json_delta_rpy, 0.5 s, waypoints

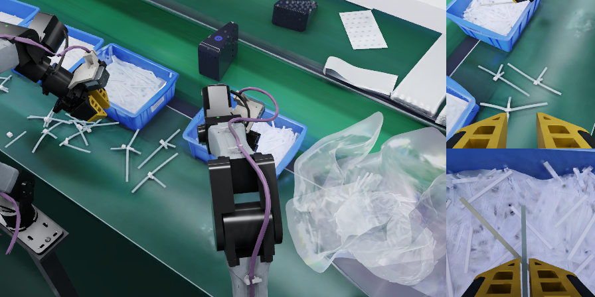R 423 15 76, 65 7 -76, 14 -99 3, 3. L 242 262 182, 38 -62 -69, -85 -52 -1, 20. Camera -191 -387 932, 51 39 -77, 60 -80 0

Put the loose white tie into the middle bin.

{"right": {"position": {"x": 0.0, "y": 10.7, "z": 4.7}, "rotation": {"roll": 1.0, "pitch": -0.9, "yaw": 1.4}, "grip": 0.00}, "left": {"position": {"x": 0.2, "y": -1.8, "z": 2.7}, "rotation": {"roll": -1.1, "pitch": -0.1, "yaw": -0.3}}}
